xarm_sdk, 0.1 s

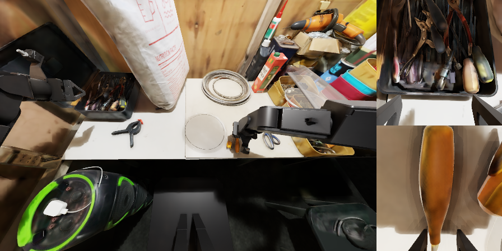R 446 -241 18, 14 -3 -99, 23 97 0, 27. L 544 458 219, 67 0 -74, 1 -100 0, 67. Base. Camera 220 26 512, 51 -3 -86, -2 -100 2
right.set_servo_cartesian([446.4, -241.5, 17.6, -179.9, 8.3, 166.8])
right.set_gripper_position(231)
left.set_servo_cartesian([543.6, 457.7, 218.8, -179.9, -41.9, 0.3])
left.set_gripper_position(572)
base.move(0.0, 0.0, 0.0)

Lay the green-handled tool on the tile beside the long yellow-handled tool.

right.set_servo_cartesian([441.9, -243.4, 27.1, -178.6, 7.3, 166.6])
right.set_gripper_position(250)
left.set_servo_cartesian([543.6, 457.7, 219.1, -179.8, -41.9, 0.1])
left.set_gripper_position(574)
